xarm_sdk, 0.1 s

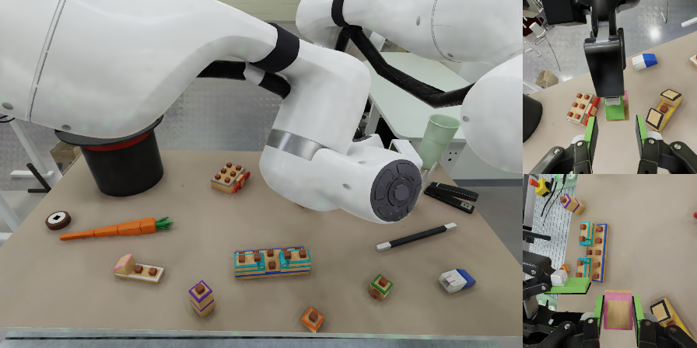R 496 -84 173, -52 30 -80, 85 15 -50, 31. L 455 -90 188, 85 15 -50, -4 -94 -34, 44. Camera -64 7 562, 78 -1 -62, -1 -100 1
right.set_servo_cartesian([496.4, -84.4, 173.3, -147.9, -19.6, 87.8])
right.set_gripper_position(323)
left.set_servo_cartesian([455.0, -89.6, 187.7, -145.6, -52.6, -30.8])
left.set_gripper_position(449)

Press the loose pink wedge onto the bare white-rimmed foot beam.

right.set_servo_cartesian([489.6, -106.8, 187.9, -150.7, -18.6, 89.2])
right.set_gripper_position(0)
left.set_servo_cartesian([455.1, -89.6, 187.7, -145.7, -52.6, -30.8])
left.set_gripper_position(448)
